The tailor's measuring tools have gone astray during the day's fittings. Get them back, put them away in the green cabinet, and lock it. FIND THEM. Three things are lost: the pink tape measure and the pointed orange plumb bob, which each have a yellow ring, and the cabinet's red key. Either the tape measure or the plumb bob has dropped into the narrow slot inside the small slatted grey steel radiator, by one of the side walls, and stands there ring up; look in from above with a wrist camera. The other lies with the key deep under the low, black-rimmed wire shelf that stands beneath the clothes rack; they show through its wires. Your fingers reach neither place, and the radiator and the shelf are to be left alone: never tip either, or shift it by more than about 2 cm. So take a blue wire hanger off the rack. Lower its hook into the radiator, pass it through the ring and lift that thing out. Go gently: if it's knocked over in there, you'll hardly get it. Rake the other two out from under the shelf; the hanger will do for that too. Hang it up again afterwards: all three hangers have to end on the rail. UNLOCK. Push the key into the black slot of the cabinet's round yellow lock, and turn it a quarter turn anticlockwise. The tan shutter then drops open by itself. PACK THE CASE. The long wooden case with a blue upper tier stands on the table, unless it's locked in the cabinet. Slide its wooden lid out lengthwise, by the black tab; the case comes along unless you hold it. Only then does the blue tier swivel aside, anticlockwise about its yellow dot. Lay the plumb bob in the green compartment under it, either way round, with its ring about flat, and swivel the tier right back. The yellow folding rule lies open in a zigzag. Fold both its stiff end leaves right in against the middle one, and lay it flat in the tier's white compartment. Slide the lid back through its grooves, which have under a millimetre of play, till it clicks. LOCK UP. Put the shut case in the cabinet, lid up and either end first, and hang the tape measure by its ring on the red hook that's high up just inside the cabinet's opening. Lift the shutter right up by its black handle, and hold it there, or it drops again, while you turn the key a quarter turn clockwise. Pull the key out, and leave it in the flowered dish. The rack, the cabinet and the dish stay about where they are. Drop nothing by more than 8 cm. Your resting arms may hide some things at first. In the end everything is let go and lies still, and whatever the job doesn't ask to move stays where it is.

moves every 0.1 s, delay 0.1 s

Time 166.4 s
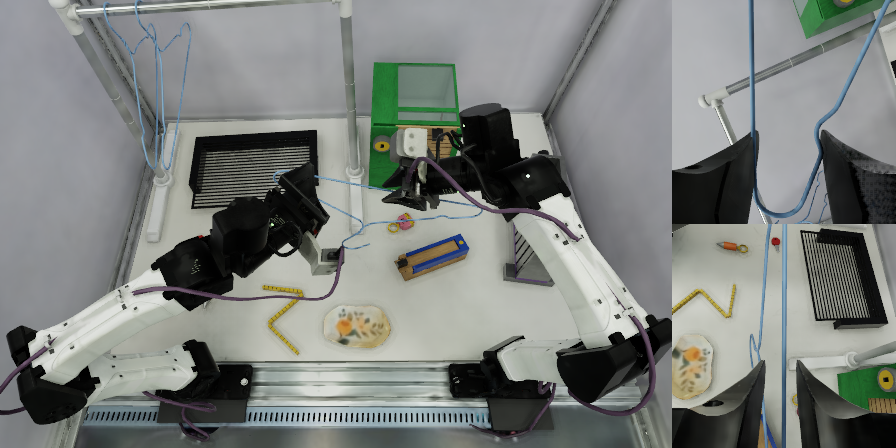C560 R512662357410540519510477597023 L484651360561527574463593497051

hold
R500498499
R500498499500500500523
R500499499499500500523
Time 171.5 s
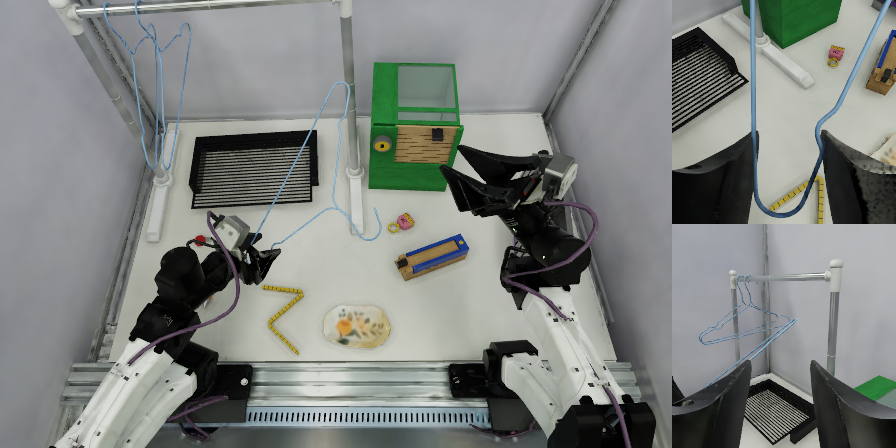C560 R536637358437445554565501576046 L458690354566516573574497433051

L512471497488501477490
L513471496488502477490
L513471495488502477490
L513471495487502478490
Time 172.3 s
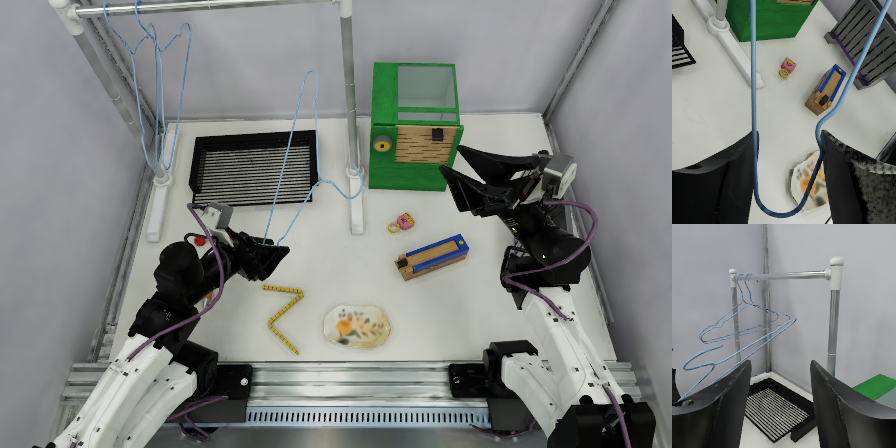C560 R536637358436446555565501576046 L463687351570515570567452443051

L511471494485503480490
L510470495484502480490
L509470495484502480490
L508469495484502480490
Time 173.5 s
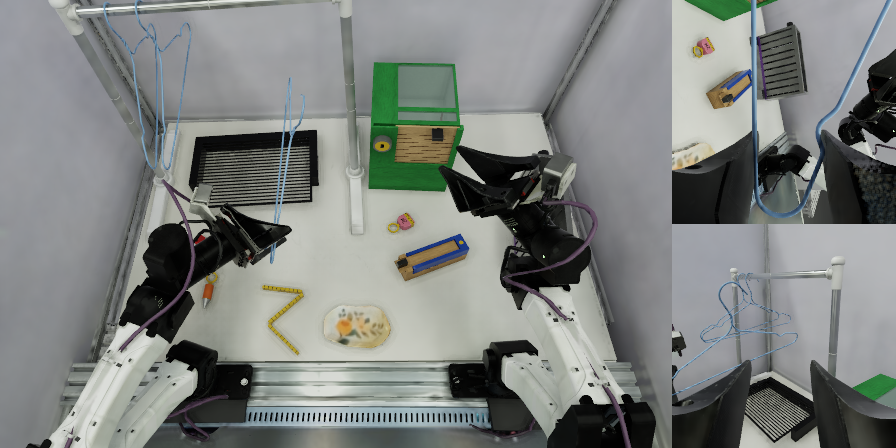C560 R536637358436446554564501577046 L468671349575512565530406483051

L501452499485500480490
L500451501487501481490
L500450503489502483490
L500452509493502486490
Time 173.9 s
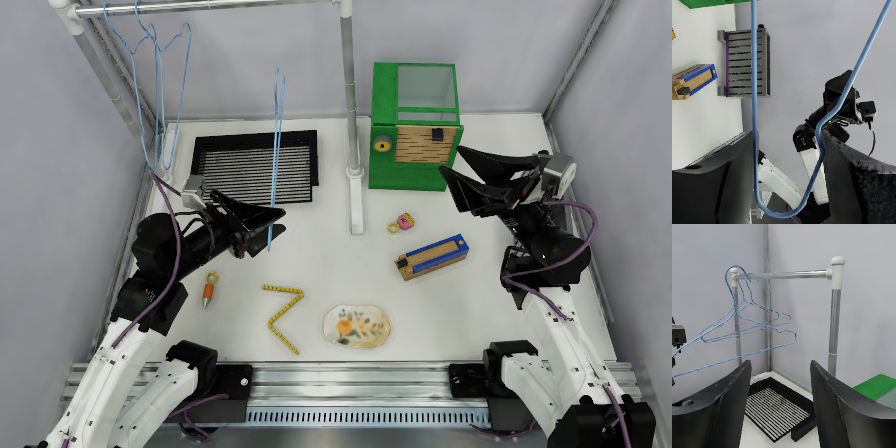C560 R536637358436446554564501577046 L468662350575509566515401496051

L500455514496502488490
L501463520499502492490
L500468523501502495490
L500470522504502496490
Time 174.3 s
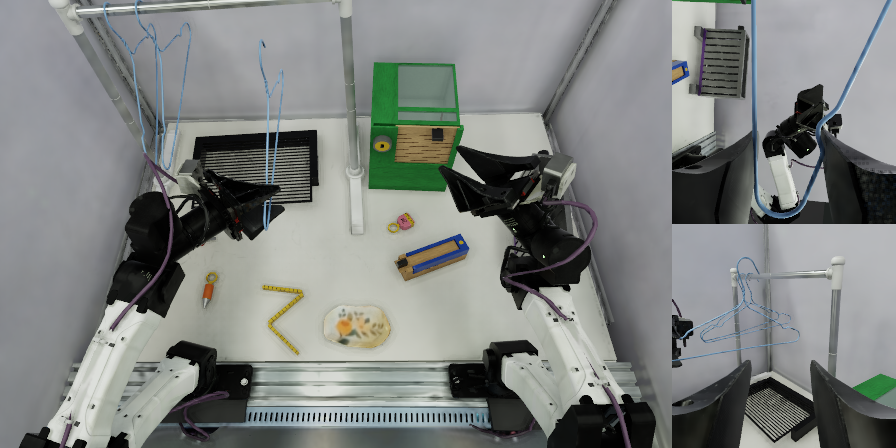C560 R536637358436446554564501577046 L468653356575508566504400507051

L499471518505502497490
L499472512507502497490
L500470509508502498490
L500473508508502498490
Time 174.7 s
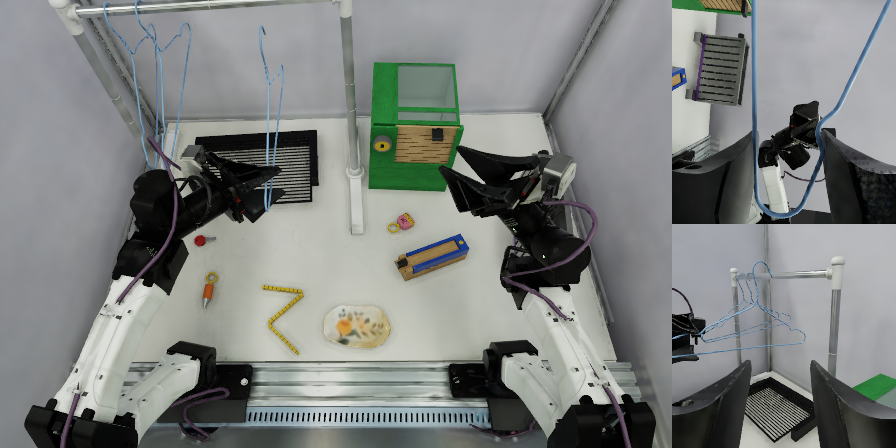C560 R536637358436446554564501577046 L468652363574510566503401511051

L500476508507502498490
L499477508507502498490
L499477508507502499490
L500476508507502499490
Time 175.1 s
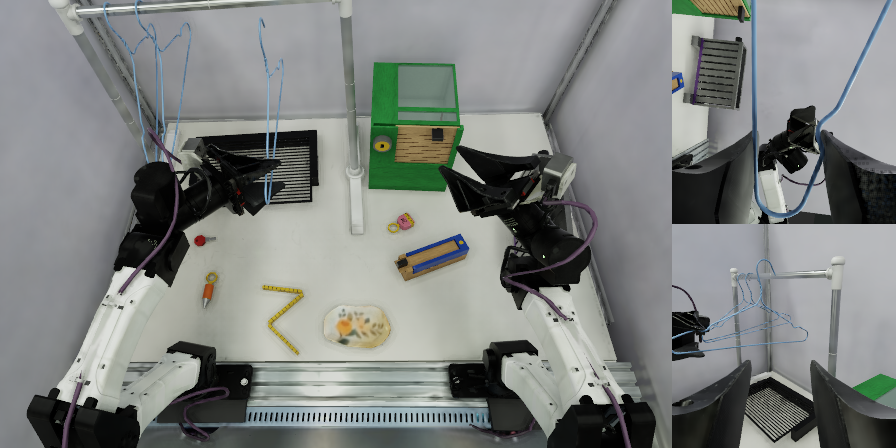C560 R536637358436446554564501577046 L468652366574509566503401511051

L500476505507502499490
L500478502507502499490
L499479500507502499490
L499479499507502499490
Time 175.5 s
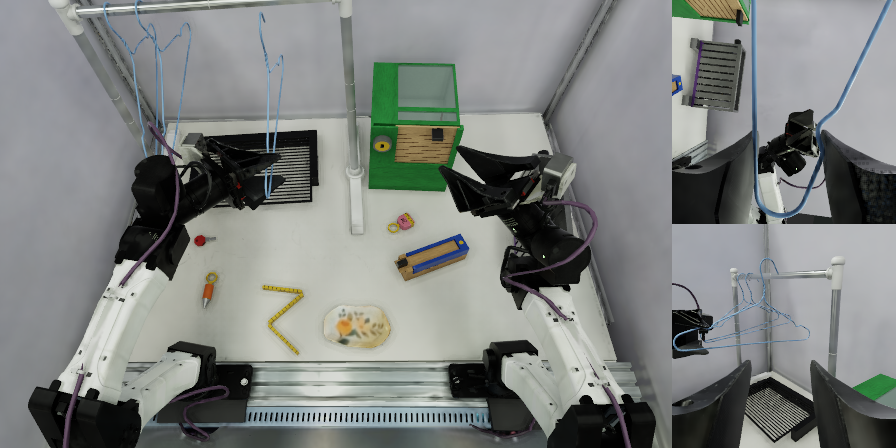C560 R536637358436446554564501577046 L468651368574509566503401511051

L499479499507502499490
L500480499507502499490
L500483499506502499490
L500490500505502499490
L500496500
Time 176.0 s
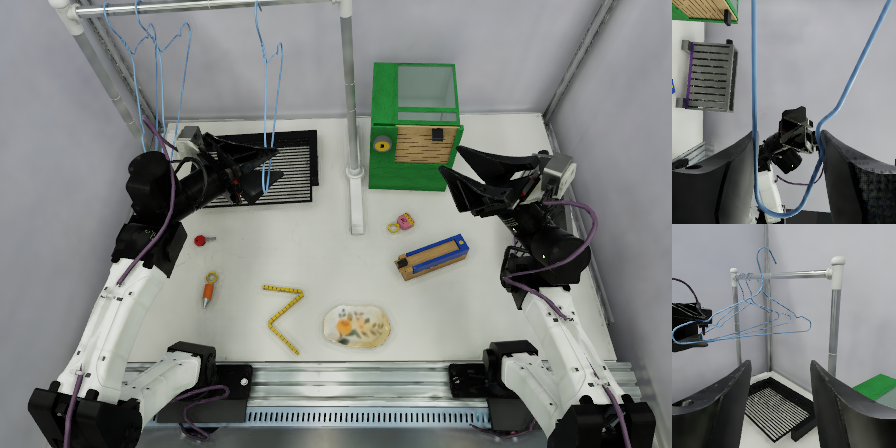C560 R536637358436446554564501577046 L468646368575506566502400507051

hold
hold
hold
L500502500
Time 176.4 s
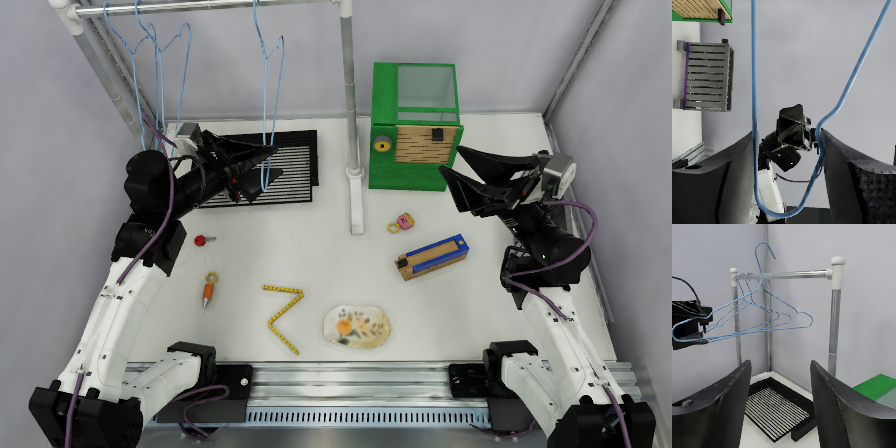C560 R536637358436446554564501577046 L468645368576504565501400504051

L500502501
L500502501
L500502501
L500502500
L500502501
L500502500
L500498508
L500494515501499500490
L500493524502499500490
L499491527504499500490
L499491528506499500490
L499491527506499500490
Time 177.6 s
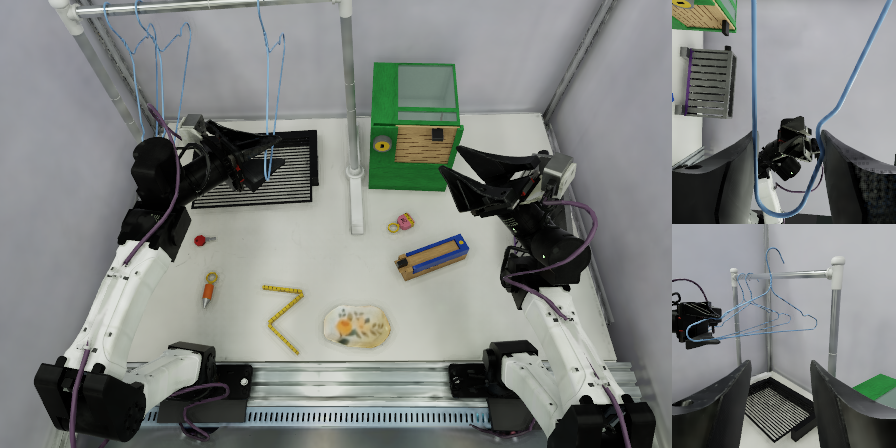C560 R536637358436446554564501577046 L468646376575505566501400506051

L500491526506499500490
L500491526506500500490
L499491527506500500490
L499493528505499500490
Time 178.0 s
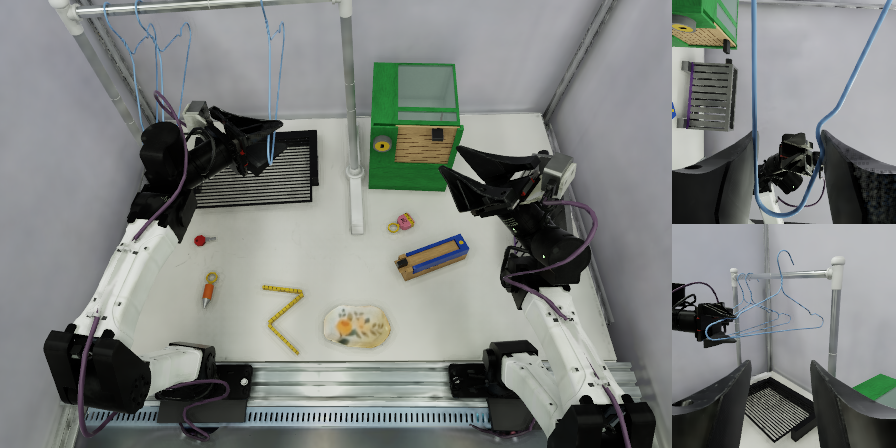C560 R536637358436446554564501577046 L468647385575505567502400505051

L499492518505499500490
L499490508505500499490
L499493504507499499490
L499497505508499499490
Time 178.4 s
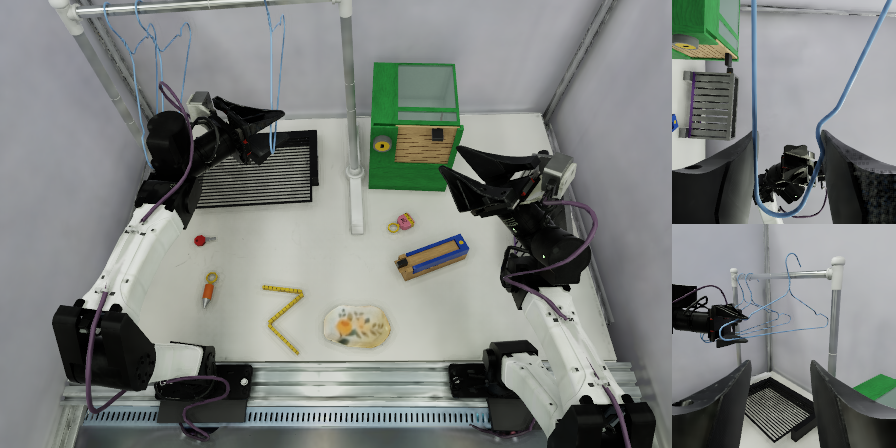C560 R536637358436446554564501577046 L469648391574504567502400504051

L499507507507499500490
L500520509504498500490
L500529510
L500530510
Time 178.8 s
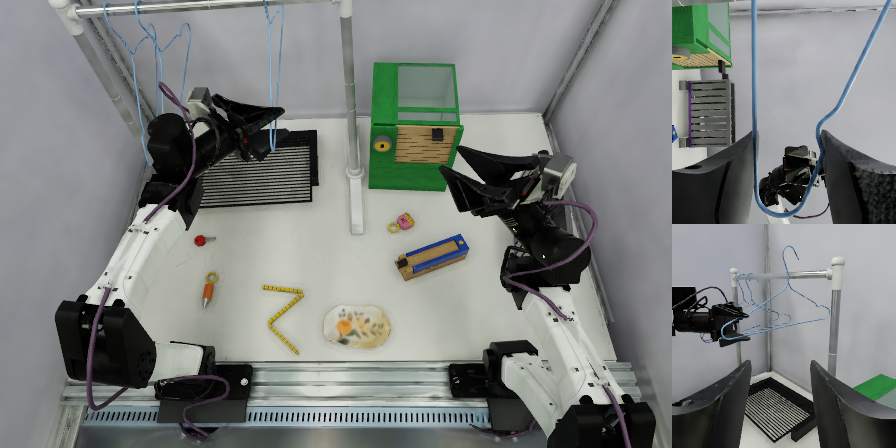C560 R536637358436446554564501577046 L469648392574498567501400497051

L500524509
L499520508
L499518507
L499517505
